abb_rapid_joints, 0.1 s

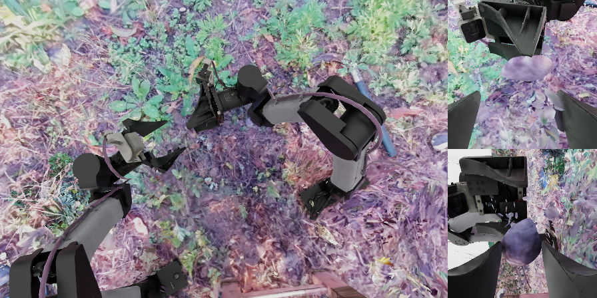R joints 20 119 53 64 -62 90, 340 -8 316, 14 99 -1, -4 -1 -100, 45. L joints -16 108 42 65 66 0, 338 50 321, 14 -99 -1, -99 -14 2, 86. Camera 145 -12 940, 16 -7 -99, -46 -89 -1
T_ROB_R: MoveAbsJ [20.2,118.7,52.8,64.1,-62.0,90.3], vmax, fine, tool0;
T_ROB_R: g_MoveTo 44.7;
T_ROB_L: MoveAbsJ [-16.5,107.9,41.8,64.6,66.0,0.2], vmax, fine, tool0;
T_ROB_L: g_MoveTo 86.3;

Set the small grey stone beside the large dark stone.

T_ROB_R: MoveAbsJ [20.2,118.4,52.9,64.5,-62.4,90.2], vmax, fine, tool0;
T_ROB_R: g_MoveTo 0.0;
T_ROB_L: g_MoveTo 86.7;
